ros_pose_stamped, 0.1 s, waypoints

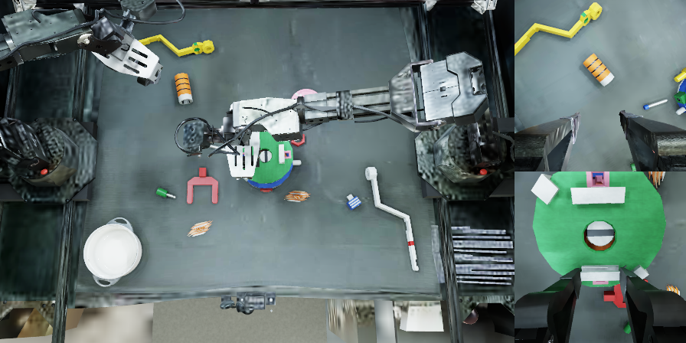R -6 20 94, -1 2 -100, -100 0 1, 40. L 142 225 181, 15 -25 -96, -51 -85 14, 40. Camera -264 -1 990, 24 0 -97, -1 -100 0
right_pose: {position: {x: -0.0059, y: 0.0203, z: 0.0942}, orientation: {x: -0.706, y: 0.708, z: 0.012, w: 0.004}}
right_gripper: {position: 0.0396}
left_pose: {position: {x: 0.1424, y: 0.2245, z: 0.1809}, orientation: {x: 0.956, y: -0.254, z: 0.105, w: 0.101}}
left_gripper: {position: 0.0403}

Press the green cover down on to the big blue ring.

right_pose: {position: {x: -0.0060, y: 0.0155, z: 0.0922}, orientation: {x: -0.706, y: 0.708, z: 0.007, w: -0.002}}
right_gripper: {position: 0.0000}
left_pose: {position: {x: 0.1415, y: 0.2249, z: 0.1815}, orientation: {x: 0.956, y: -0.256, z: 0.105, w: 0.100}}
left_gripper: {position: 0.0407}
